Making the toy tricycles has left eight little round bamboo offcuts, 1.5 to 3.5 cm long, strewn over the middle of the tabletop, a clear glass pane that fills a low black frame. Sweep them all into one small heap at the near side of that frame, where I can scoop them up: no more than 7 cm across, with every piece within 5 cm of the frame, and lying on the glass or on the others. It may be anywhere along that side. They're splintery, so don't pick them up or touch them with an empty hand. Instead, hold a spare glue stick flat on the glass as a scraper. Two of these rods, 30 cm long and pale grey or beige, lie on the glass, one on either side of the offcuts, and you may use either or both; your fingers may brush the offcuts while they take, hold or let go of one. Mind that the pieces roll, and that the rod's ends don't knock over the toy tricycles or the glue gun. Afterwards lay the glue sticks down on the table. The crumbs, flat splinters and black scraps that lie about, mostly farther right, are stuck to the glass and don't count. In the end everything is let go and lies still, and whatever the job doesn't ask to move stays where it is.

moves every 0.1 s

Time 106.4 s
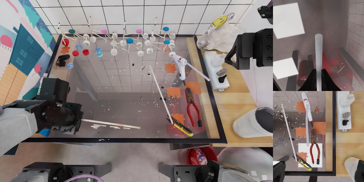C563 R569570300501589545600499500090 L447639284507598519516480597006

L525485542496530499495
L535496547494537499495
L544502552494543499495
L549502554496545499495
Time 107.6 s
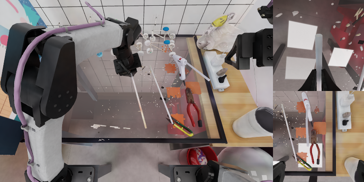C563 R569570300501589545600499500090 L500635330517599503597483519006

L511521490494516503495
L502523490495509502495
L499519495496505501495
L499518496496504501495
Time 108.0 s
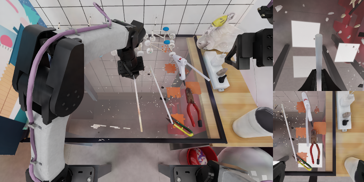C563 R569570300501589545600499500090 L501637328515599500598485511006

L499517495496503501495
L499517495496502501495
L499516496496502501495
L499516496496502501495
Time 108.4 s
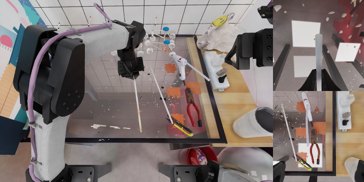C563 R569570300501589545600499500090 L501638328515599499598486510006

L499514496496502501495
L500508497
hold
L501498501
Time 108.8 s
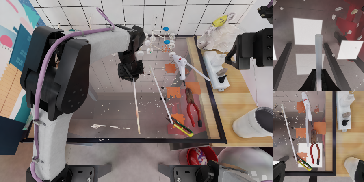C563 R569570300501589545600499500090 L501641327513599496599487509006

L502498501
L502498501
L501498502
L501498502
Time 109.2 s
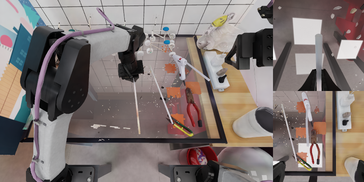C563 R569570300501589545600499500090 L501641327514599496599486509006

L501498502
L501498502
L500498502
L500499502
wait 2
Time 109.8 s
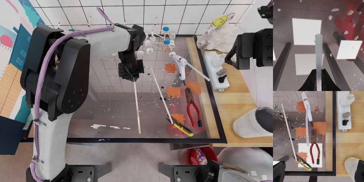C563 R569570300501589545600499500090 L501641328514599496599486509006

hold
L500503500501500500495
L500507500
L499509499502499500495
L498512497
L497512496
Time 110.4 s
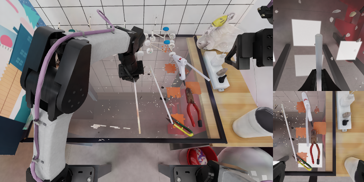C563 R569570300501589545600499500090 L501643328515599497599485509006

L498509498502499501495
L499507499
L498508497
L497505498
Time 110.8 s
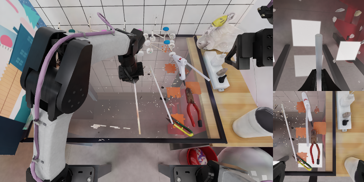C563 R569570300501589545600499500090 L501644327515599497598485509006

L495504499
L490504499502500502495
L486502500503501501495
L479502498503502502495
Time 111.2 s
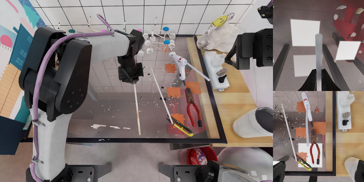C563 R569570300501589545600499500090 L501645327517599497598483509006

L472502497503503502495
L466502497503503503495
L463502497503504504495
L463502497503504504495
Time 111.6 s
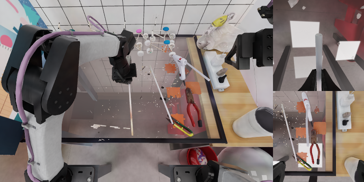C563 R569570300501589545600499500090 L494645326519598499598482506006

L463502496502504504495
L463502496502504505495
L463502495502504505495
L463503495502504505495
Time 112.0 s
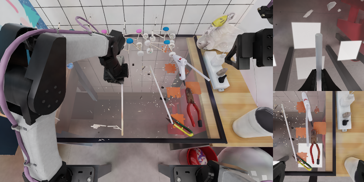C563 R569570300501589545600499500090 L486645326519598500598481504006

L463503495502504505495
L463503496502505505495
L463503496502505505495
L462503495502505505495
